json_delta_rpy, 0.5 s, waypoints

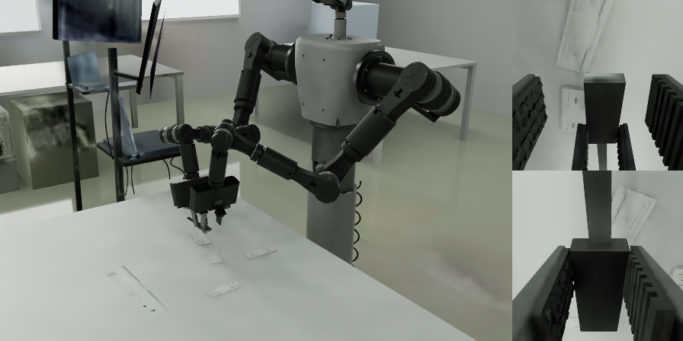R 551 9 105, -1 27 -96, -100 1 1, 23. L 548 71 129, 0 -25 -97, 100 0 0, 46. Camera 1333 1479 882, -53 -78 -34, -83 56 0

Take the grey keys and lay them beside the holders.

{"right": {"position": {"x": 0.7, "y": 9.4, "z": 0.5}, "rotation": {"roll": -0.5, "pitch": -0.4, "yaw": 0.4}, "grip": 0.00}, "left": {"position": {"x": -0.2, "y": -0.1, "z": -0.1}, "grip": 0.57}}
